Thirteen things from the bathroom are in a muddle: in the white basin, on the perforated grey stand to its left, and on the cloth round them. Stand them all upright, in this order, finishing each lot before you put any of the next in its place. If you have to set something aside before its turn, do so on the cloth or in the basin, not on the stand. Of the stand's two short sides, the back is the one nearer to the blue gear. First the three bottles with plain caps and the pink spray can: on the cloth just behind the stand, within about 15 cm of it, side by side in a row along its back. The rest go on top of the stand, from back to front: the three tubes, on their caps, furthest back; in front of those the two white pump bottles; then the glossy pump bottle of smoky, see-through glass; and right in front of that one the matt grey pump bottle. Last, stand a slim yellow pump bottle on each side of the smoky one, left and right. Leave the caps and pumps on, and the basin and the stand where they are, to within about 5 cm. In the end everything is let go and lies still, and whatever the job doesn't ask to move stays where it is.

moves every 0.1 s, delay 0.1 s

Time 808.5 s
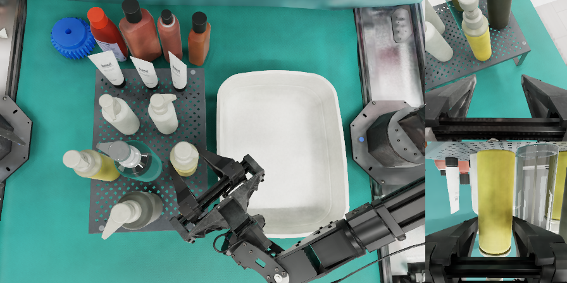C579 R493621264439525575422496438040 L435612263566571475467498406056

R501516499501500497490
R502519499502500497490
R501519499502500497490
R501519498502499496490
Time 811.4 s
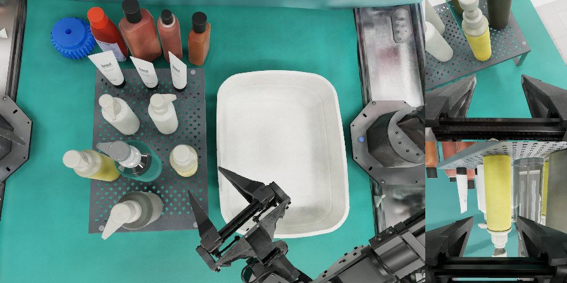C579 R504622253440530574421492439056 L435612263566571475467498406056

R519486500478507506500
R518487500477507506500
R518487501477507506500
R519488502478508506500
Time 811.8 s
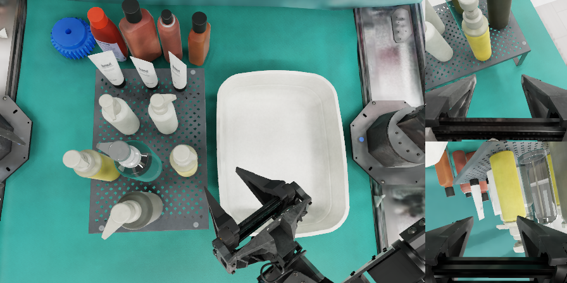C579 R510618253444545570417473451056 L435612263566571475467498406056

R519488501478508506500
R519489502477508506500
R519490503477508505500
R519489504478509505500
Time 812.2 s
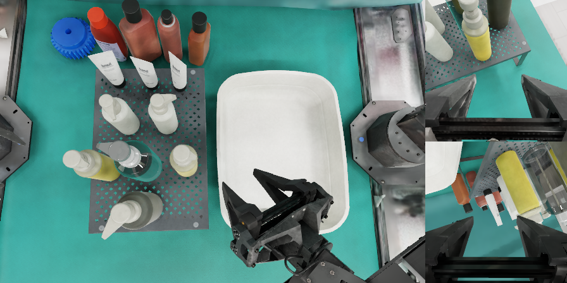C579 R516615253447558562415458468056 L435612263566571475467498406056

R519490506478510505500
R518490506478510505500
R518490506478510506500
R518491505478510506500
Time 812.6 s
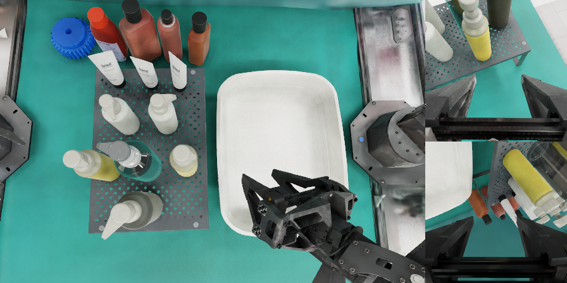C579 R523611255450570551415448489056 L435612263566571475467498406056

R518491505478510505500
R517491505478510505500
R517491504478510505500
R517491504478511504500
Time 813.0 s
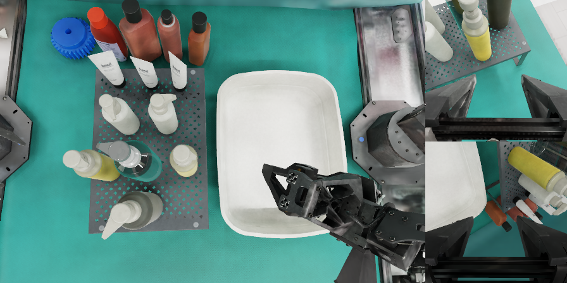C579 R529608257451578538419443512056 L435612263566571475467498406056

R517491502478511504500
R516491502478511504500
R516491502478510504500
R517492501478510504500
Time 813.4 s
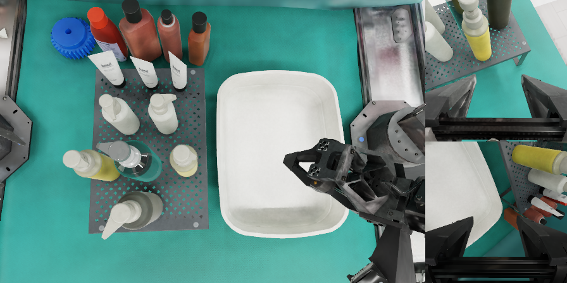C579 R536605259450583524424445535056 L435612263566571475467498406056

R516492501478511504500
R516491500478511504500
R516491500479511504500
R516491500479511504500
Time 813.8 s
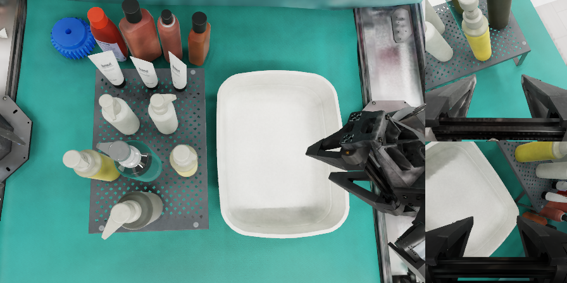C579 R543601261448585509433453557056 L435612263566571475467498406056

R516491499478510503500
R515491499478510503500
R515492499478511503500
R515492498478511503500
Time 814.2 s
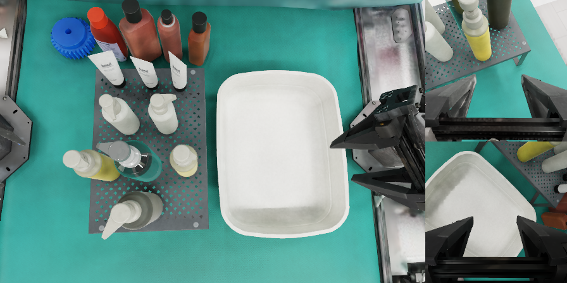C579 R550598262444583495443466575056 L435612263566571475467498406056

R514491498479510503500
R513493498480510502500
R510493497482508502500
R508495497485507501500
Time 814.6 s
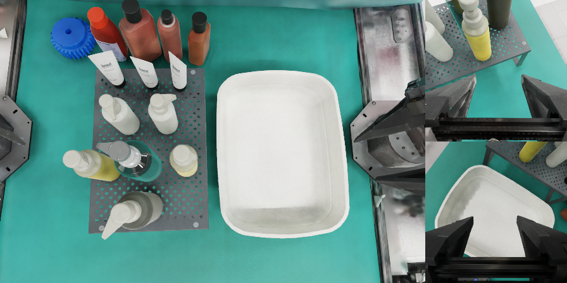C579 R556595263439577483454483587056 L435612263566571475467498406056

R502498497491505500500
R501498497492504500500
R501498497492504500500
R502497498491504500500
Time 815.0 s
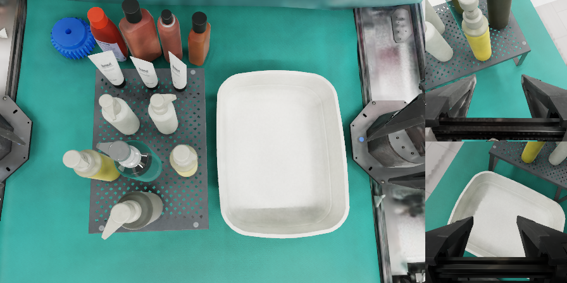C579 R559593263436573477459492591056 L435612263566571475467498406056

R502497498490505501500
R502497497490505501500
R500499496493503500500
R497500496497501499500
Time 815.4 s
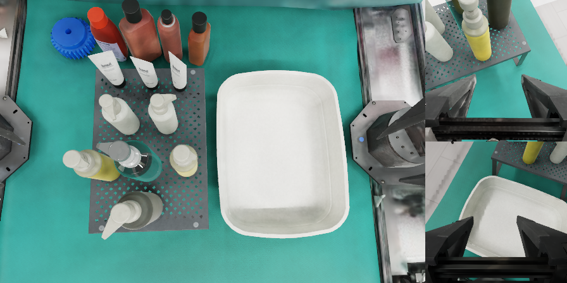C579 R562592264433569473463500593056 L435612263566571475467498406056

R495502497
R495502497
R495502497
R495502497
R495501497
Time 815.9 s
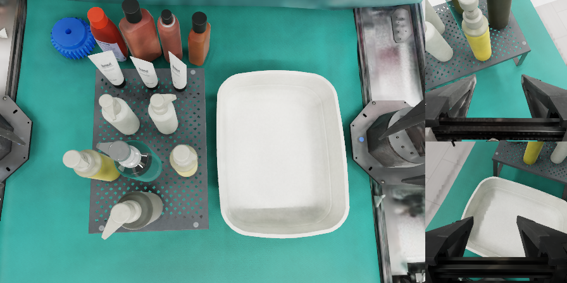C579 R562592264433569473463501593056 L435612263566571475467498406056

R497500498
hold
hold
hold
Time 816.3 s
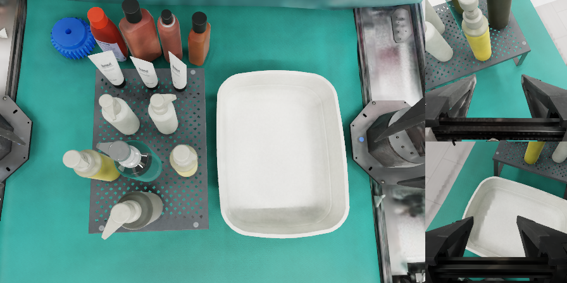C579 R561593263434570473464502593056 L435612263566571475467498406056

hold
hold
hold
hold
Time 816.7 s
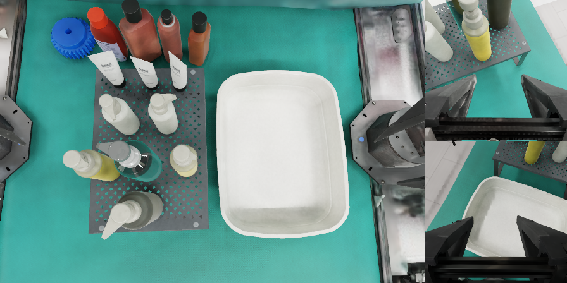C579 R561593263434570473464502593056 L435612263566571475467498406056

hold
hold
hold
hold
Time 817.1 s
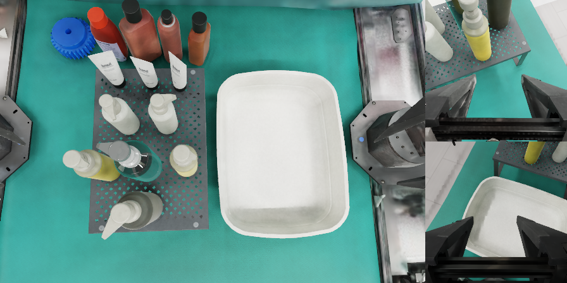C579 R561593263434570473464502593056 L435612263566571475467498406056

hold
hold
hold
hold
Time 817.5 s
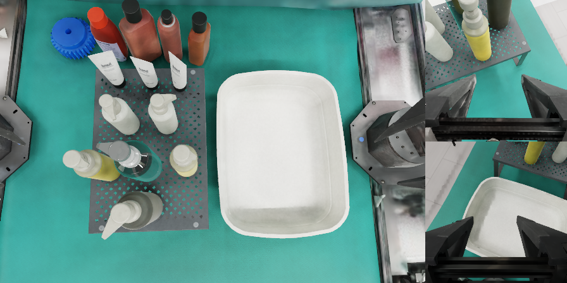C579 R561592263434570473464502593056 L435612263566571475467498406056

done
